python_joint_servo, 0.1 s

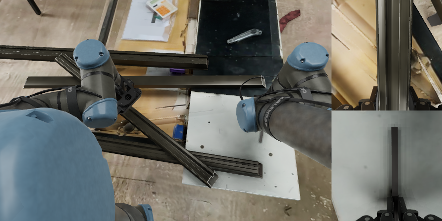R joints -73 -103 -130 -37 89 -152, 457 -259 17, 0 0 -100, 21 98 0, 9. L joints -73 -94 -136 -35 88 140, 424 233 49, 7 -2 -100, -83 55 -6, 41. Camera 71 0 759, 44 10 -89, 12 -99 -6
right.servo_j([-1.280, -1.796, -2.261, -0.642, 1.549, -2.651])
right.gripper.move(0.009)
left.servo_j([-1.266, -1.638, -2.379, -0.613, 1.540, 2.447])
left.gripper.move(0.041)

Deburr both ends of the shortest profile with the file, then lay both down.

right.servo_j([-1.283, -1.748, -2.244, -0.707, 1.549, -2.647])
right.gripper.move(0.000)
left.servo_j([-1.288, -1.601, -2.323, -0.703, 1.557, 2.388])
left.gripper.move(0.001)
